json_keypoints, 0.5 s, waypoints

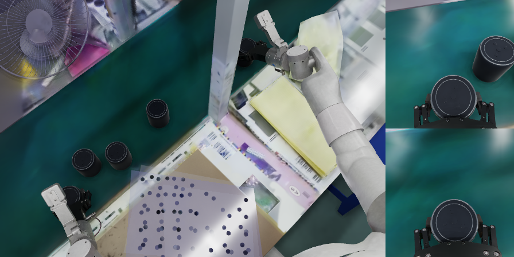R 588 -546 60, 78 -12 -61, -15 -99 0, 69. L 583 200 59, 78 -13 -61, -17 -99 -1, 70. Camera 208 80 1021, 28 -27 -92, -69 -72 0
{"right": {"points": [493.7, -531.9, 133.4, 594.0, -501.7, 59.8, 581.0, -589.7, 59.8]}, "left": {"points": [490.1, 215.9, 132.5, 575.7, 155.8, 58.5, 591.1, 244.5, 58.9]}}

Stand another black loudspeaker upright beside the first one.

{"right": {"points": [484.9, -532.7, 152.9, 581.5, -518.9, 78.9, 576.3, -566.9, 79.0]}, "left": {"points": [487.3, 218.8, 142.3, 575.1, 175.8, 68.5, 585.0, 223.4, 68.7]}}
